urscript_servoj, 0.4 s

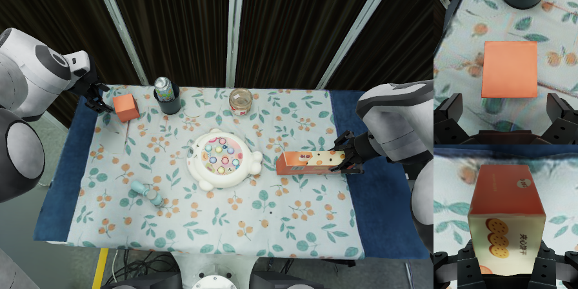R joints -7 16 -19 -136 38 132 -12, 425 -387 65, -1 43 -90, -100 -2 0, 43. L joints 9 32 7 -104 -36 131 66, 644 359 96, 12 -36 -92, -95 -32 0, 85. Camera 146 -23 824, 41 1 -91, 0 -100 -1
servoj([-0.1190, 0.2773, -0.3331, -2.3784, 0.6654, 2.3061, -0.2109]) # right
rq_move(127) # right
servoj([0.1486, 0.5645, 0.1233, -1.8106, -0.6231, 2.2949, 1.1532]) # left
rq_move(1) # left

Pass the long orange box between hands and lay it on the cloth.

servoj([-0.1185, 0.2735, -0.3341, -2.3810, 0.6667, 2.3059, -0.2099]) # right
rq_move(22) # right
servoj([0.1413, 0.6162, 0.1016, -1.8169, -0.6433, 2.3587, 1.1760]) # left
